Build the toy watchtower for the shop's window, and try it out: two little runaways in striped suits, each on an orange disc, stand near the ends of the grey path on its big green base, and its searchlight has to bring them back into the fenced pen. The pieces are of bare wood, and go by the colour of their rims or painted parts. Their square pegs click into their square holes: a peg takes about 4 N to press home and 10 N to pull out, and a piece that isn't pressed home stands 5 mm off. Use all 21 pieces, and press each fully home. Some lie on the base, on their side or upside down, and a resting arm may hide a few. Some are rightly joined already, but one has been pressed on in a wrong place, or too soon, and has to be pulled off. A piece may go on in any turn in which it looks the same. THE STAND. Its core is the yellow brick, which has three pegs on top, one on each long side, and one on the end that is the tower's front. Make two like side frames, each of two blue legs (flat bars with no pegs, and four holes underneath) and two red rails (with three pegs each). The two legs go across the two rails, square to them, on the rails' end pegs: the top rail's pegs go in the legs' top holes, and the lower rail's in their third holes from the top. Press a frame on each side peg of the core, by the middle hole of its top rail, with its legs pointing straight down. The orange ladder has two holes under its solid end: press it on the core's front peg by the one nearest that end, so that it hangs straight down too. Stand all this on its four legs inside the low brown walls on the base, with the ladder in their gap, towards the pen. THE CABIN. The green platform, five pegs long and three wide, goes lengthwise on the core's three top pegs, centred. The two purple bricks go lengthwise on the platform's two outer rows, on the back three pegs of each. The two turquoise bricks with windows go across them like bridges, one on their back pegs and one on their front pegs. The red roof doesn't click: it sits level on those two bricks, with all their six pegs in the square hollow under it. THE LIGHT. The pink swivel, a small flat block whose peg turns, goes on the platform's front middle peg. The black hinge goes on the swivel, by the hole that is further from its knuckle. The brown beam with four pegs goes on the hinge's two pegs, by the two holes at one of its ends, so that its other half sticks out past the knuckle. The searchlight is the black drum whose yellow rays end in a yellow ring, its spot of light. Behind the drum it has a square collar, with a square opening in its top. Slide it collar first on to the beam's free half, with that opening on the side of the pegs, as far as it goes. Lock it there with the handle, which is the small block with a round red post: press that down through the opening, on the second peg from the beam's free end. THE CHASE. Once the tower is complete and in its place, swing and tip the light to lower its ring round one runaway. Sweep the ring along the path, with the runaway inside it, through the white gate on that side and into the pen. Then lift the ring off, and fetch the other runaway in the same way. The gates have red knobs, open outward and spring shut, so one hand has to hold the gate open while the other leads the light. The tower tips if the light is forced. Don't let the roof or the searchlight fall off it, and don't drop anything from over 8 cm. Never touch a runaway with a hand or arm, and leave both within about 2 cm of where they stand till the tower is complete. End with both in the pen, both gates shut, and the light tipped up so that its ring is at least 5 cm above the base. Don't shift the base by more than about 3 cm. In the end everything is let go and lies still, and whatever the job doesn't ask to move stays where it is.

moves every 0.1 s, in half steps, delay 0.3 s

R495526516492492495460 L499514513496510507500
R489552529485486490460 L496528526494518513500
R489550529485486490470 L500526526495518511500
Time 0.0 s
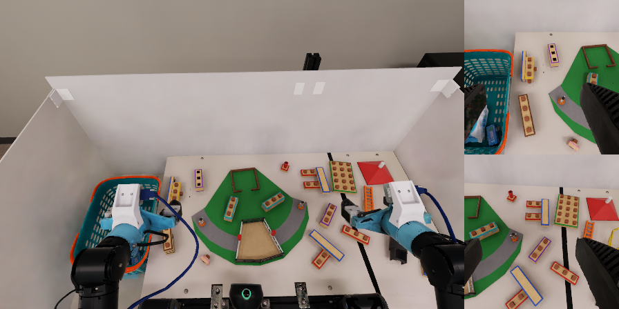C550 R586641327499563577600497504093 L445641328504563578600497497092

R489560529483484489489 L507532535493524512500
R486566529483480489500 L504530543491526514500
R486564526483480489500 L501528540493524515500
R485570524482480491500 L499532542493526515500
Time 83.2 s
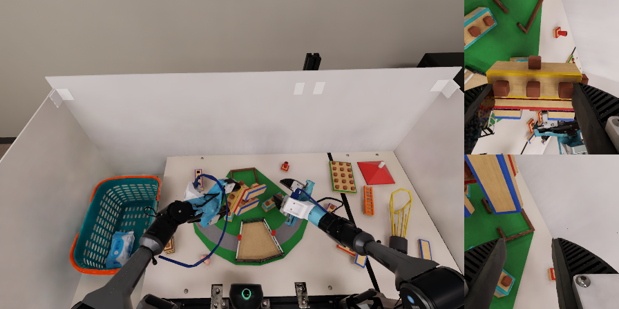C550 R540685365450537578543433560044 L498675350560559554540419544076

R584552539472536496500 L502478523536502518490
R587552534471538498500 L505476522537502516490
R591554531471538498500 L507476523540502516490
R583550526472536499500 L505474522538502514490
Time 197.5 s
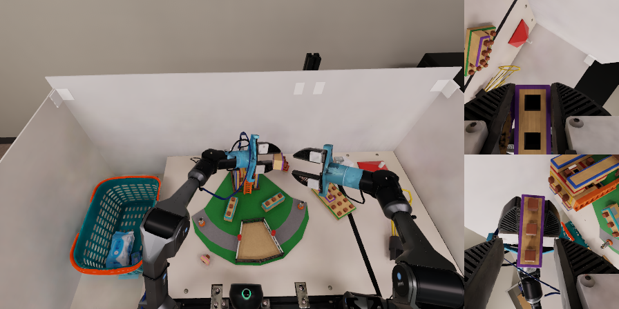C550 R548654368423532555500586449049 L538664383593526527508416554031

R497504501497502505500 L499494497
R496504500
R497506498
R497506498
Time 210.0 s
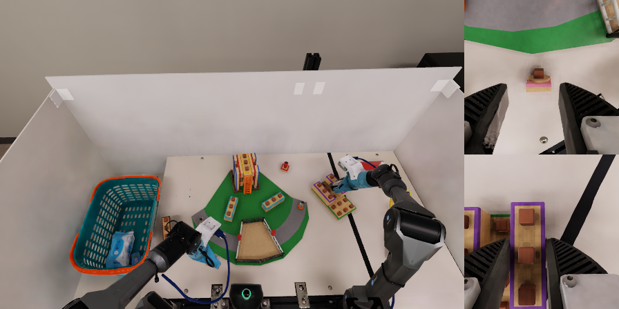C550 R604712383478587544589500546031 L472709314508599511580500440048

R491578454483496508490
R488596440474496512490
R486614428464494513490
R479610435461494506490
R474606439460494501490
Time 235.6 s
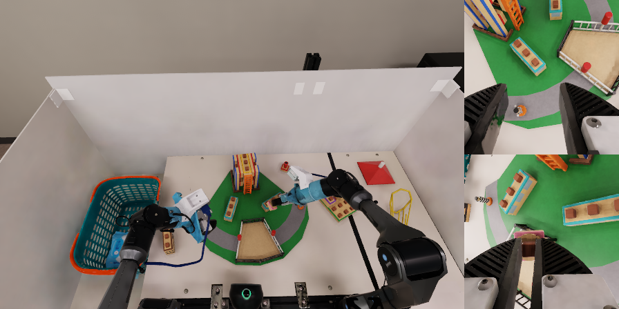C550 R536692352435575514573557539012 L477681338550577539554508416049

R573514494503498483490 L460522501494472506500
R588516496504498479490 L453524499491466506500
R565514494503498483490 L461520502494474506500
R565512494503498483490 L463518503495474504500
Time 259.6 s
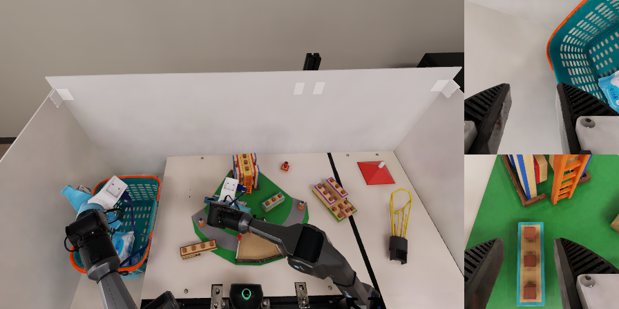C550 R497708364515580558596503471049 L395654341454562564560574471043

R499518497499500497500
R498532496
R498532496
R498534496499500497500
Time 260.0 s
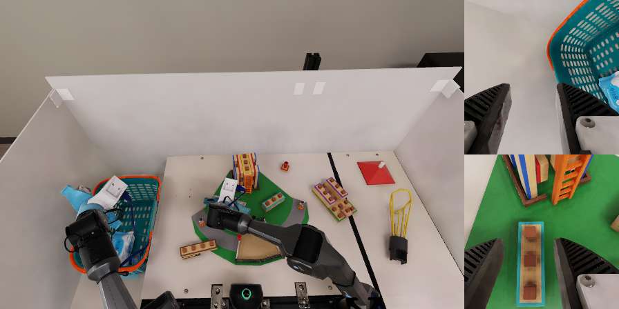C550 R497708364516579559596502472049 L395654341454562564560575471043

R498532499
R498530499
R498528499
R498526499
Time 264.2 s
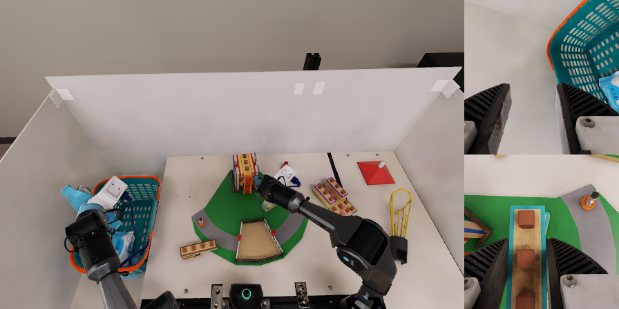C550 R541697365526588541571511431031 L395654341454562564560575471043

R589486513498518496490
R571486511499514497490
R571484514500512496490
R576480517500512496490
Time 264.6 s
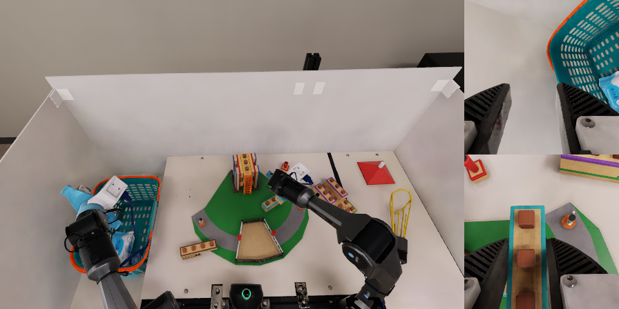C550 R554697367531588536563509423031 L395654341454562564560575471043

R587476524501512494490
R569478518503510495490
R567476521503508495490
R574476525503510492490
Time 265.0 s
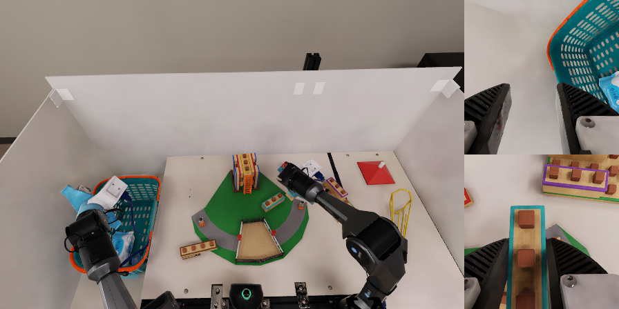C550 R563697369535588533559507419031 L395654341454562564560575471043

R582476530503510492490
R566478527504508493490
R565490529502508489490
R566498534502510489490
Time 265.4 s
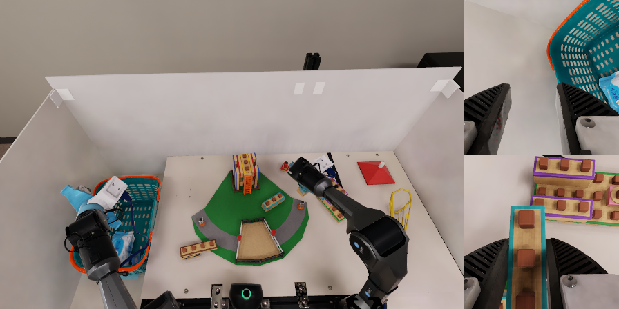C550 R574695373539587531554505416031 L395654341454562564560575471043

R567502540501510487490
R560500533502508489490
R546504529504506490490
R533510523504504493490
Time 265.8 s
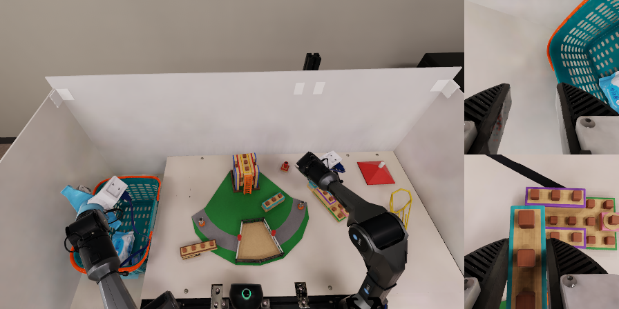C550 R586696378546584528549502413031 L395654341454562564560575471043

R527512521506504494490
R523510519505504496490
R521508516505504496490
R521506511503504495490
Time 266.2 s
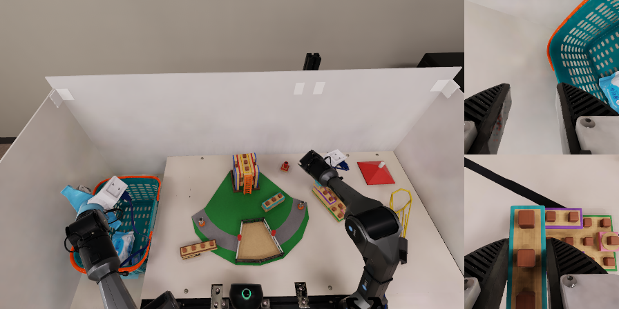C550 R592699380551582526547499412031 L395654341454562564560575471043

R520504510503504495490
R518504509
R518504509
R516502508
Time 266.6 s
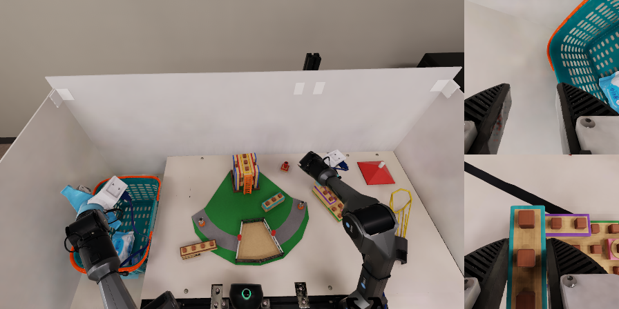C550 R594702383553581526546499411031 L395654341454562564560575471043

R513498506
R510496504
R509494501
R509494501
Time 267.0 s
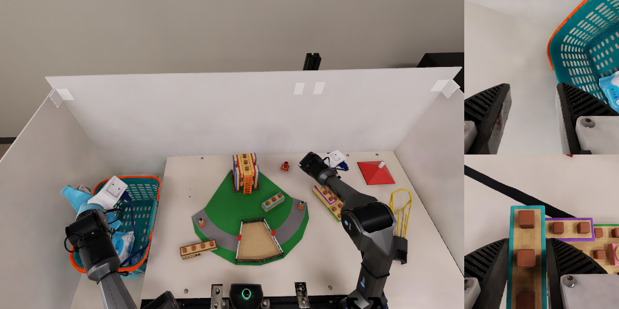C550 R595704384553580526546499411031 L395654341454562564560575471043

R509492501
R509492501
R507494500
R504494500
R503496499
R500496500
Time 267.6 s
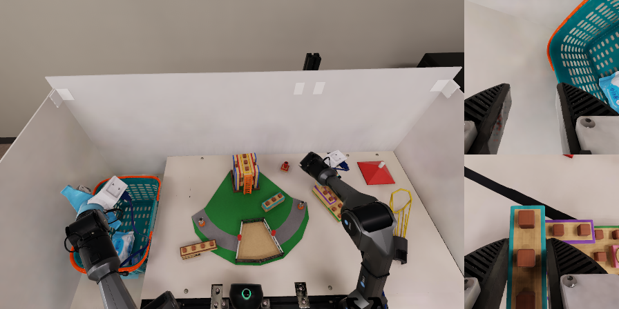C550 R596704384554580526546499411031 L395654341454562564560575471043

R500496500
R500496500
hold
hold
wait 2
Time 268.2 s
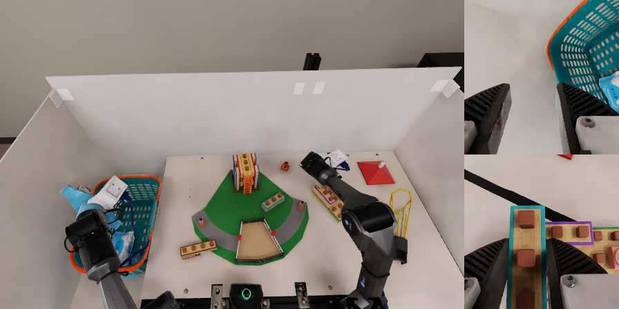C550 R596703384554580527545499411031 L395654341454562564560575471043

R499506502
R499512502
R499510502
R500510500
R500508500
R500508500
R500506500
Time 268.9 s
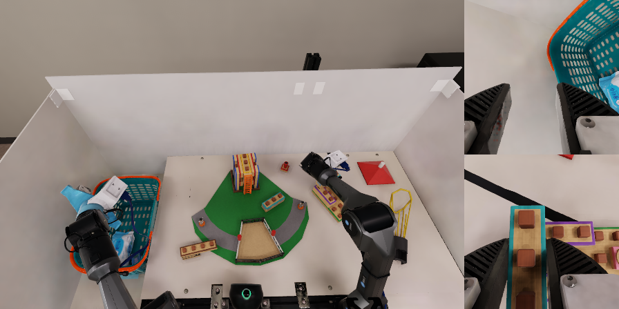C550 R596704384554580527545500411031 L395654341454562564560575471043

R500506500
R500506500
R500506500
hold
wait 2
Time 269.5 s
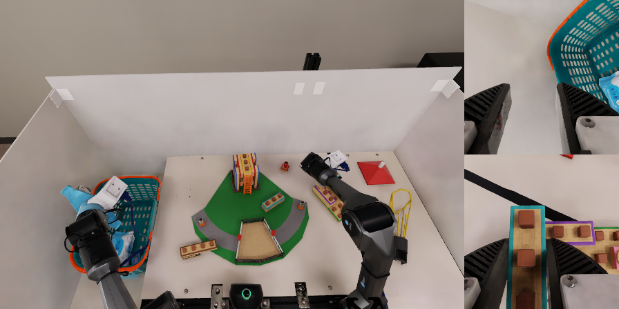C550 R596704384554580527545500411031 L395654341454562564560575471043

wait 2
R501500498
R499502497502500501490
R499506497
R499508497
R499504497
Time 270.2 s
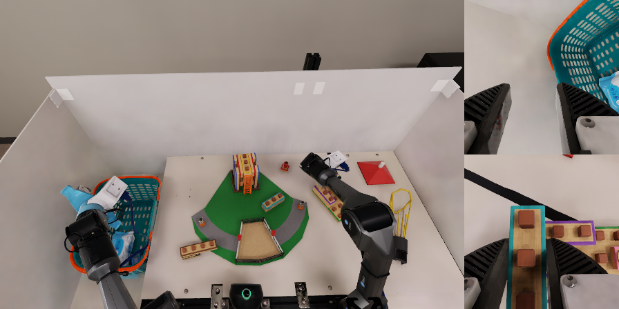C550 R596705384554580527545499411031 L395654341454562564560575471043

R498500496
R493500496
R488500493501498503490
R500498493500500500490
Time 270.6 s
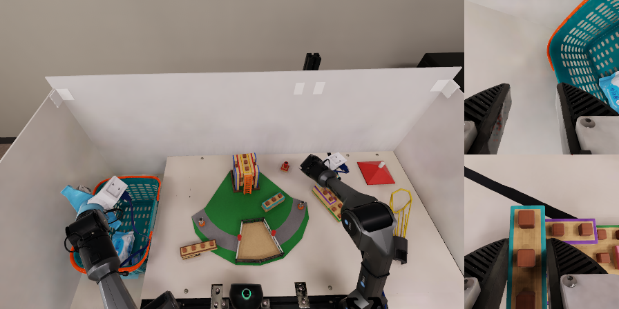C550 R596706384554580527546500411031 L395654341454562564560575471043

R511498493499502497490
R505504496
R496510495499500502490
R492532486494500499490
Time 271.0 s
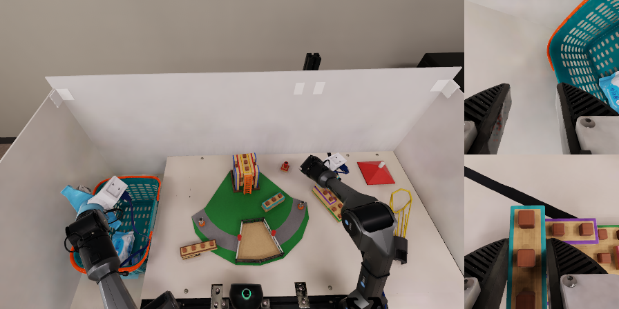C550 R596706384553580528546501411031 L395654341454562564560575471043

R489556476488502497490
R491568466484502499490
R495578455482504503490
R498576461477504507490
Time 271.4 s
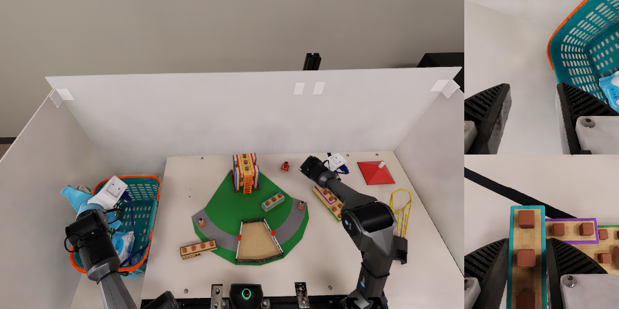C550 R597707384554579529545501411031 L395654341454562564560575471043

R501570468472504511490
R496564469472504506490
R490566470473504502490
R494530487490502501490
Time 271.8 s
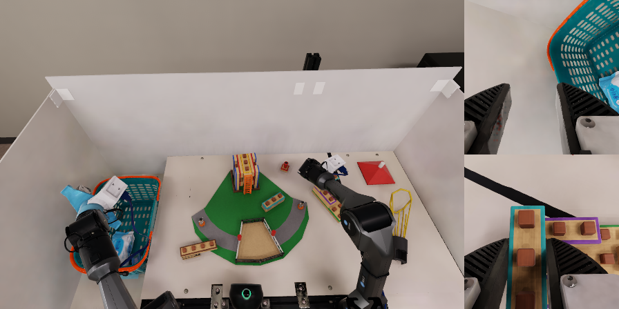C550 R597708384555578529546500411031 L395654341454562564560575471043

R498496503503500502490
hold
R497504498
R498504496
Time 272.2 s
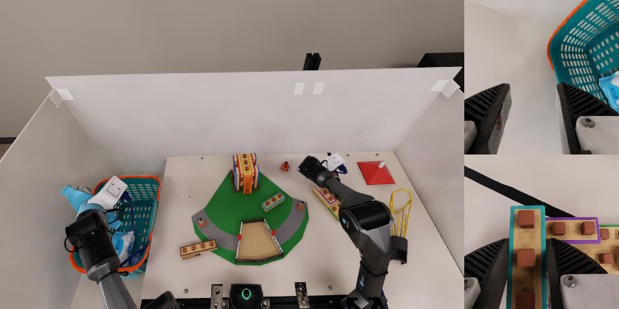C550 R596708384555579527545499411031 L395654341454562564560575471043

R498504496
R498504496
R497504498
R497504498
R497504498
R498504499
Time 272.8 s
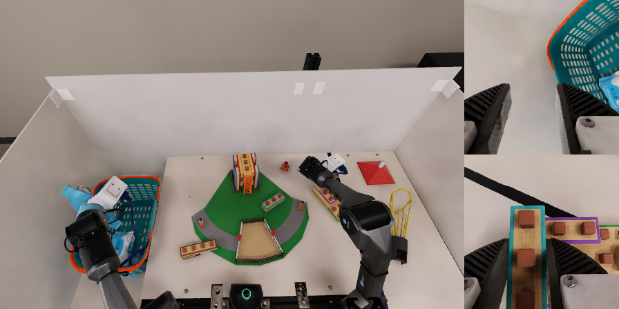C550 R597708384555579527545500411031 L395654341454562564560575471043

R499504497
R499504497
R498504499
R498504499
hold
R498498499
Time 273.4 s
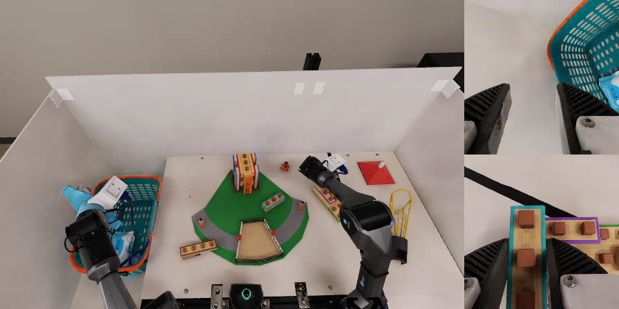C550 R597708384554579527545500411031 L395654341454562564560575471043

R499494502
R499494502502500501514
R498494503502500501513
R496470502501494503511
R499442502499488502500
R487428501497474501500
R476422501497464501500
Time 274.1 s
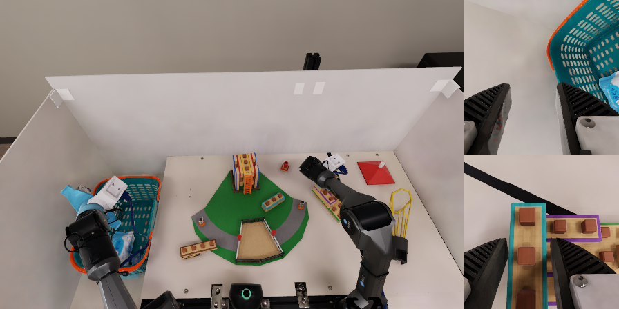C550 R596708383553580527546499411042 L395654341454562564560575471043

R468436499496458500540
R463452498494456501540
R457468494493456500533
R448474493493454503514
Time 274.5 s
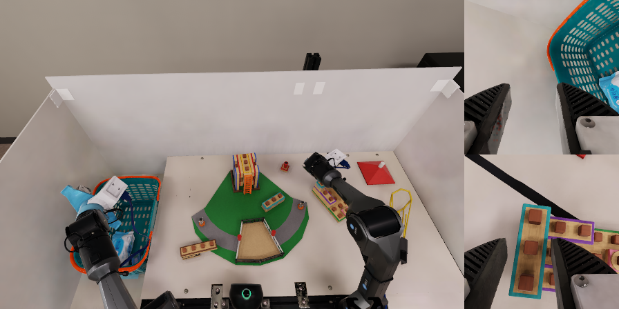C550 R594701383547583531559496420049 L395654341454562564560575471043

R435476490493454503505
R425476488493454503500
R419480487494454501500
R415482485494454501500
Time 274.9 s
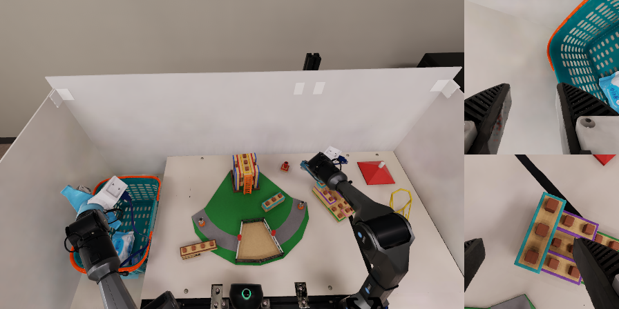C550 R586697381535586536580492440088 L395654341454562564560575471043

R420484485493454503500
R426484486495456504500
R429482489495456504500
R429482489495456504500
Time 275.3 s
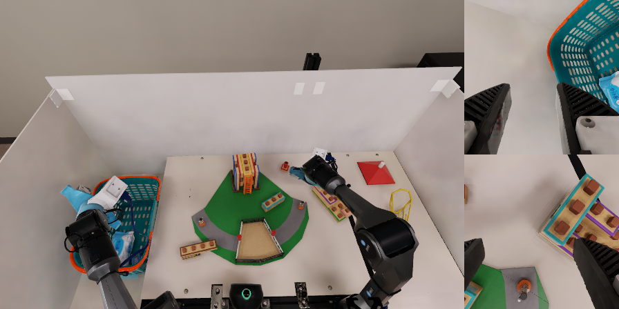C550 R574697378526589538591491460088 L395654341454562564560575471043

R426484486493454503500
R419482487495454504500
R416480487495454504500
R415482489495456504500
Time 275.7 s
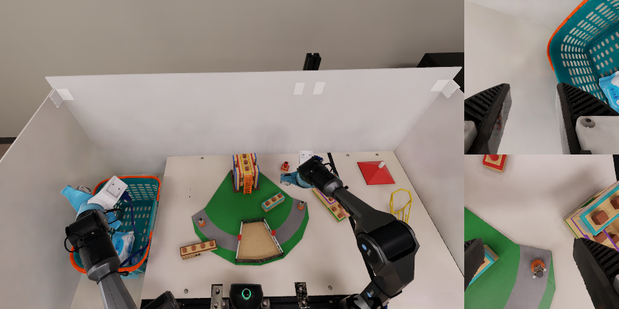C550 R563698375514592536599491485088 L395654341454562564560575471043

R425488488493456503500
R435496487492458502500
R458494492494470501500
R466496498493470503500
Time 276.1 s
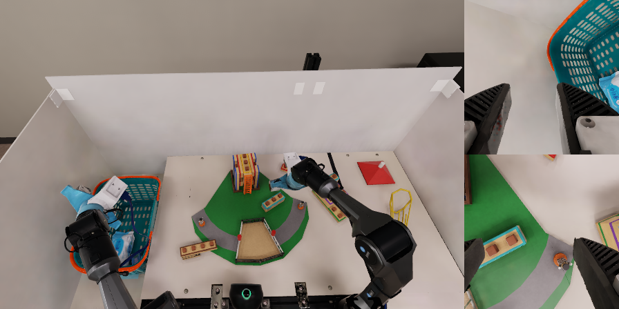C550 R550697372502594534599494512088 L395654341454562564560575471043

R469498500493468503500
R476496501496474502500
R481498500499480502500
R485498502499486502500
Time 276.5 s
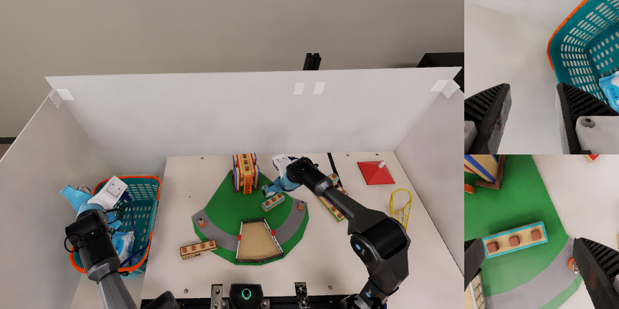C550 R542699370493596527594497535088 L395654341454562564560575471043

R486500503499488502500
R483500504499488502500
R485498505501488503500
R484496507502490501500
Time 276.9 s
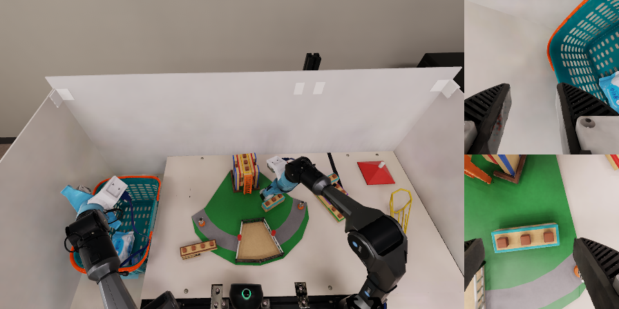C550 R540701369489597524589499545088 L395654341454562564560575471043

R486494508502492501500
R489492510
R492488509
R495486508
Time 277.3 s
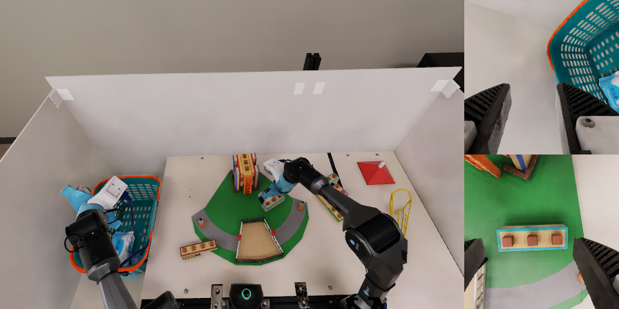C550 R538703368487597521586500551088 L395654341454562564560575471043

R495486508
R495484508
R495484508
R496488507
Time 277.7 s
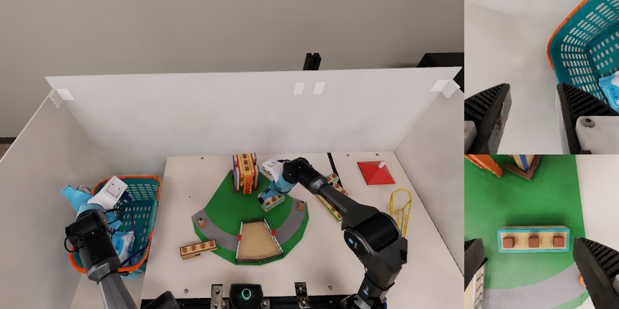C550 R537704368487597520585500553088 L395654341454562564560575471043

R498492503
R502496501
hold
hold
